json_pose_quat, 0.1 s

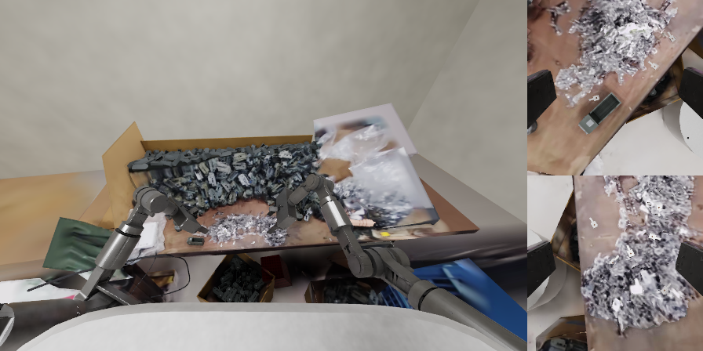R 586 -31 126, 2 49 -87, 100 -2 1, 94. L 555 298 151, 29 -29 -91, -71 -70 0, 94. Base. Camera 58 1 858, 77 0 -64, 1 -100 1
{"right": {"position": [0.586, -0.031, 0.126], "rotation": [0.175, -0.690, -0.678, -0.186], "gripper": 0.094}, "left": {"position": [0.555, 0.298, 0.151], "rotation": [0.083, 0.903, -0.376, 0.193], "gripper": 0.094}, "base": [0.000, 0.000, 0.000]}

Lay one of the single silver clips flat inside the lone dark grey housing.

{"left": {"position": [0.555, 0.294, 0.141], "rotation": [0.083, 0.913, -0.358, 0.178], "gripper": 0.093}}
